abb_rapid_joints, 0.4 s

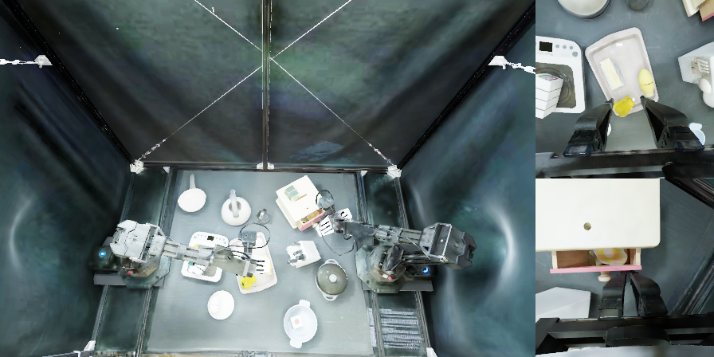R joints -27 -16 59 -37 25 63, 173 -241 54, 43 25 -87, 52 -86 1, 0. L joints -9 16 5 14 69 -103, -22 48 100, 22 -5 -97, -3 -100 4, 49. Camera -219 -10 1237, 44 0 -90, 2 -100 1
T_ROB_R: MoveAbsJ [-27.3,-16.5,59.3,-37.4,25.1,63.4], vmax, fine, tool0;
T_ROB_R: g_MoveTo 0.0;
T_ROB_L: MoveAbsJ [-9.2,15.7,4.7,14.0,69.0,-103.0], vmax, fine, tool0;
T_ROB_L: g_MoveTo 49.4;

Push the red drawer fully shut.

T_ROB_R: MoveAbsJ [-30.2,-12.8,55.4,-39.4,22.3,63.0], vmax, fine, tool0;
T_ROB_L: MoveAbsJ [-15.7,19.2,-2.7,16.3,66.0,-90.6], vmax, fine, tool0;
T_ROB_L: g_MoveTo 50.6;
